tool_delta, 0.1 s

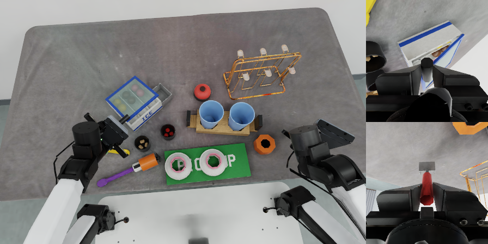R 375 655 175, 43 74 51, -75 -2 66, 17. L -226 687 242, 15 68 72, -59 -52 61, 17. Camera 796, -1 94 35, 100 1 0

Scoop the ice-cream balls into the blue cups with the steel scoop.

R484546467486503487483 L490528485520500485494
